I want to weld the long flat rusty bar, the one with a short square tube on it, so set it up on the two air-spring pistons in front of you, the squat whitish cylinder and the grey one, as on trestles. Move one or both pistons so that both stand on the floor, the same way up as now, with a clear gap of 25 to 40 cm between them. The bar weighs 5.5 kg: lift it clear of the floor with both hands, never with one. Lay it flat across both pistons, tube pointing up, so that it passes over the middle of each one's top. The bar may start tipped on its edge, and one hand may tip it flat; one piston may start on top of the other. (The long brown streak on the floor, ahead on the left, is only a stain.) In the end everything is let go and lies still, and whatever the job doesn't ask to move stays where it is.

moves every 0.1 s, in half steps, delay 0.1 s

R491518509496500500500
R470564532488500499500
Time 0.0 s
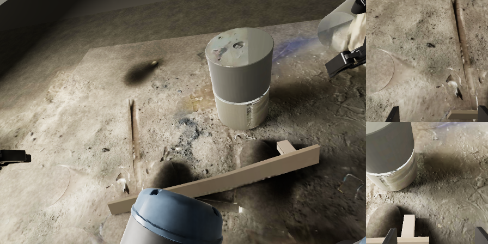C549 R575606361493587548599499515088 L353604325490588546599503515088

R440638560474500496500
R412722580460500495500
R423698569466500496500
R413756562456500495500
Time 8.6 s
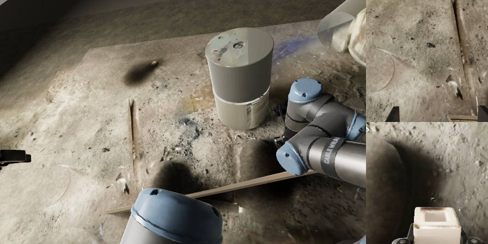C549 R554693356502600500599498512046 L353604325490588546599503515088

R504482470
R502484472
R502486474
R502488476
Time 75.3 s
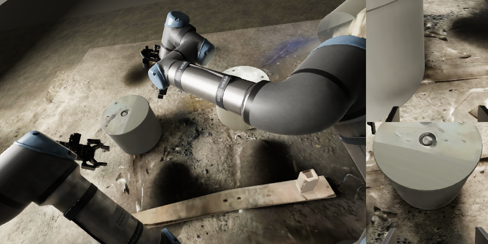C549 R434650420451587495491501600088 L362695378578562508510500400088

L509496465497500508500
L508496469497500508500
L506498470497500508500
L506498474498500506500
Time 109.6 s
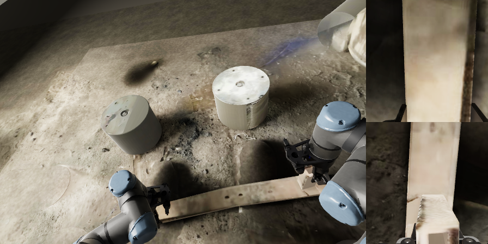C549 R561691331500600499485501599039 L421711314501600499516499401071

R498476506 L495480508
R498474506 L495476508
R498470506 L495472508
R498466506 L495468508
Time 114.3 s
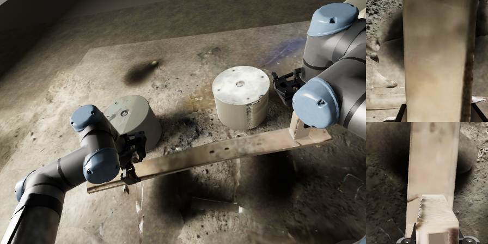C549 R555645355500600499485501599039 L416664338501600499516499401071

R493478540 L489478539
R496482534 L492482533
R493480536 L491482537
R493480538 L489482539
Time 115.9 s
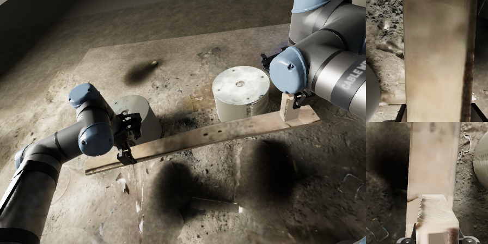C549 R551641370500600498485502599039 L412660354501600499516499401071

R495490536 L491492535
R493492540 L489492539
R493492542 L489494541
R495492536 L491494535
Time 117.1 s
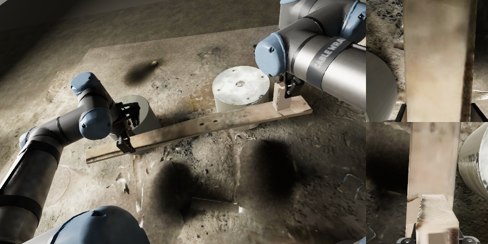C549 R549640382500600498485502599039 L409659365501600499516499401071

R493492536 L491494535
R493492540 L489494539
R493492542 L489494543
R495492536 L491494535
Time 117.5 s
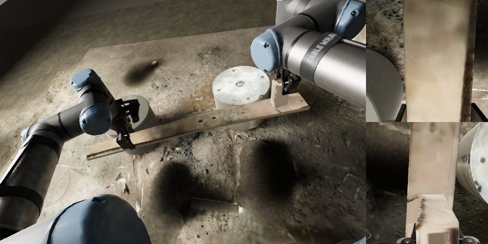C549 R548640386500600498485502599039 L408660369501600499516499401071

R495492540 L491492539
R493492544 L489494541
R495492536 L491494535
R493492540 L489494539
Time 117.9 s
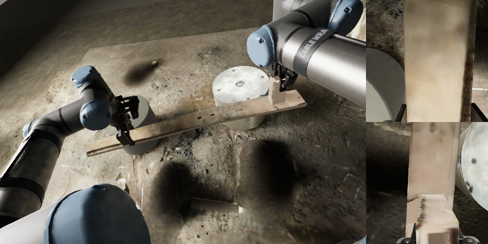C549 R547640390500600498485502599039 L407659373501600499516499401071

R493492542 L489494541
R495492536 L491494535
R495492540 L491494539
R495494542 L491494541
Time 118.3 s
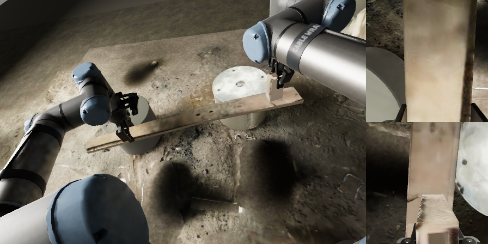C549 R546640394500600498485502599039 L406659378501600499516499401071

R495492536 L491494535
R495492540 L491494539
R493492542 L489494541
R495492536 L491494535
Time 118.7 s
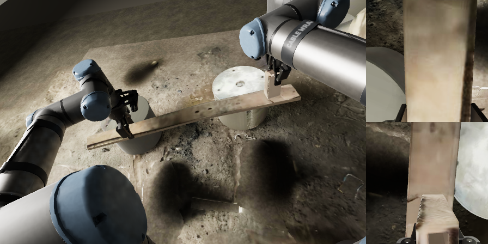C549 R545640398500600498485502599039 L405659382501600499516499401071

R495492538 L491494539
R495492542 L491494541
R496492534 L491494535
R495492538 L491494539
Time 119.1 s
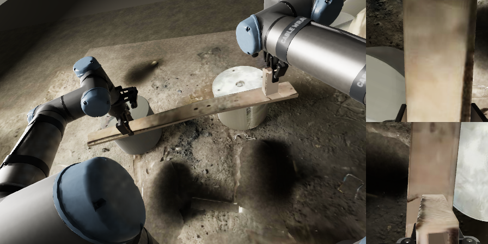C549 R544640402500600498485502599039 L404659386501600499516499401071

R495494542 L491494541
R495494536 L491494535
R495492540 L491494537
R493492542 L489494541
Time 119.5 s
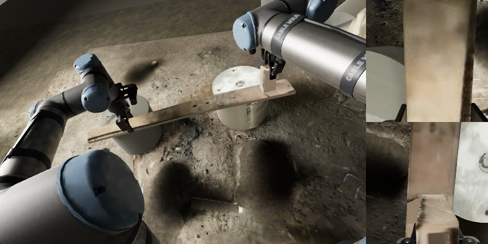C549 R543640406500600498485502599039 L403659390501600499516499401071

R496492534 L491494535
R495492538 L491494539
R495492542 L491494541
R495492536 L491494535
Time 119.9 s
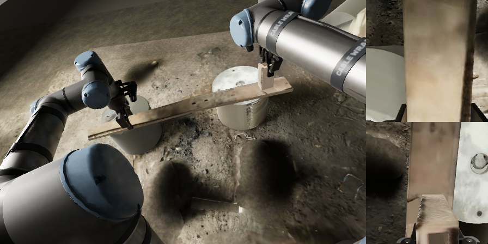C549 R542640410500600498485502599039 L402660394501600499516499401071

R495492538 L491494537
R495492542 L491494541
R496492534 L491494535
R495492538 L491492539
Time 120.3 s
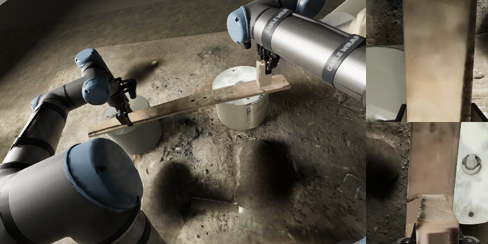C549 R541640414500600498485502599039 L401660398501600499516499401071

R495492540 L491492541
R497492536 L491492535
R495492538 L491494535
R495492536 L491494535
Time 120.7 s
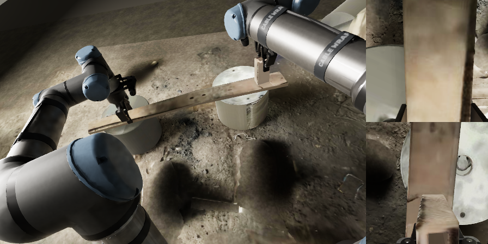C549 R540640418500600498485502599039 L400659402501600499516499401071

R495492536 L491494535
R497492536 L493494536
R498492534 L493494536
R498492532 L494494534
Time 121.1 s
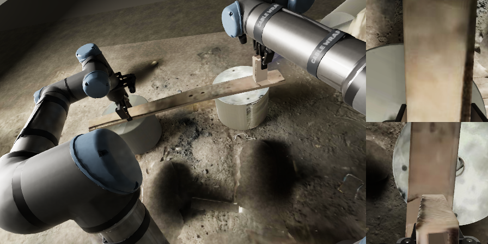C549 R539640422500600498485502599039 L399660405501600499516499401071

R498492530 L494494530
R498492528 L494492528
R498492526 L494492526
R498492524 L494492524
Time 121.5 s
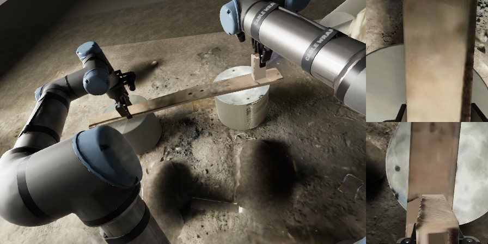C549 R538640425500600498485502599039 L399660408501600499516499401071

R500492522 L496492524
R501492520 L496494522
R501492520 L497494520
R501492516 L497494518
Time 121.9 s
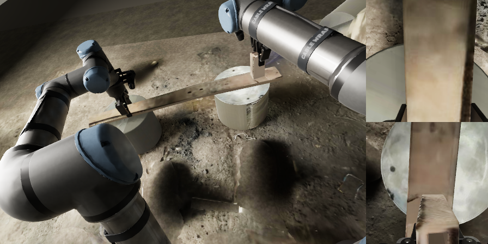C549 R538641427500600498485502599039 L398660410501600499516499401071

R501492516 L497494516
R501490514 L497494516
R501490514 L497492514
R501490514 L497492514
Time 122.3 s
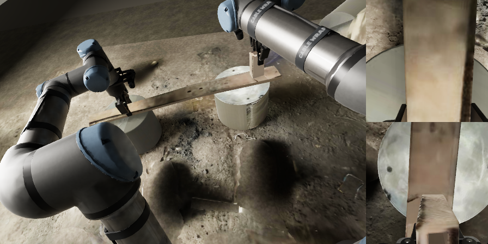C549 R538641428500600498485502599039 L398660412501600499516499401071

R501492514 L497492514
R501492512 L497494514
R503492512 L499494514
R503492512 L499494514
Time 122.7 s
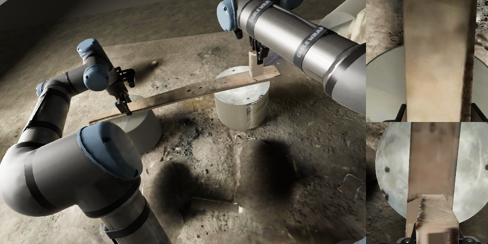C549 R537640430500600498485502599039 L398660413501600499516499401071

R503492512 L499494514
R501492512 L497492514
R501492514 L497492512
R501490514 L497492512
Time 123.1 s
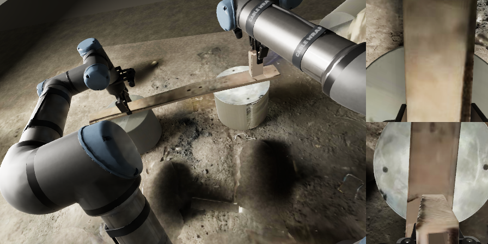C549 R537641430500600498485502599039 L397660414501600499516499401071

R501492512 L497492510
R503492508 L499494510
R504492506 L499494508
R504492506 L500494506
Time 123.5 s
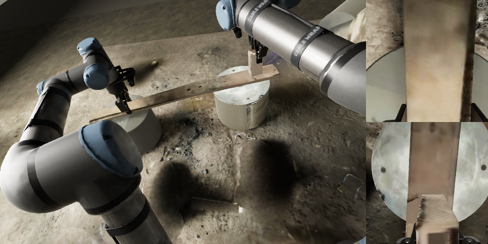C549 R537641431500600498485502599039 L397660415501600499516499401071

R504490504 L500492506
R504490504 L500492506
R504490504 L500492506
R504492504 L500492506
R504496504 L500498506
R504502504 L500504506
R504504504 L500506506
R504506504 L500508506
R504508504 L500510504
R504508504 L500510504
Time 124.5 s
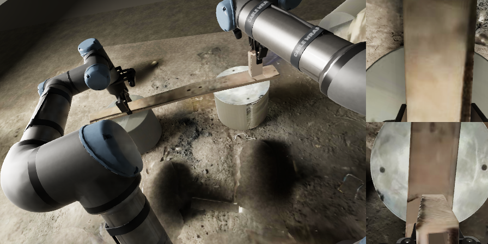C549 R537642431500600498485502599039 L397661415501600499516499401071

R504506504 L500508504
R504506504 L500508506
R504506504 L500508506
R504504504 L500506506
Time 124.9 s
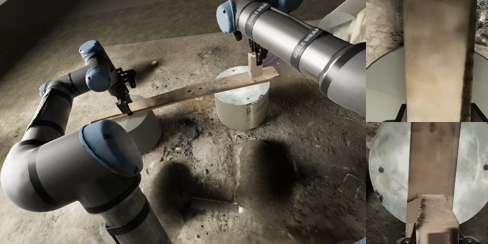C549 R537643431500600498485502599039 L397662415501600499516499401071

R504504504 L500506506
R504500504 L500502506
R504500504 L500502506
R504500504 L500502506
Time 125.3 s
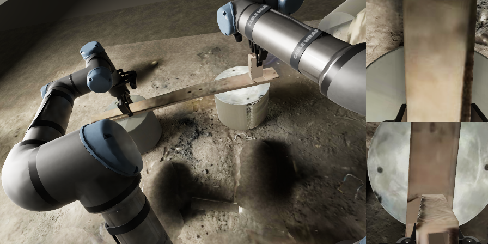C549 R537644431500600498485502599039 L397664415501600499516499401071

R504500504 L500502504
R504500504 L500502504
R504500504 L500502504
R504500506 L500502506
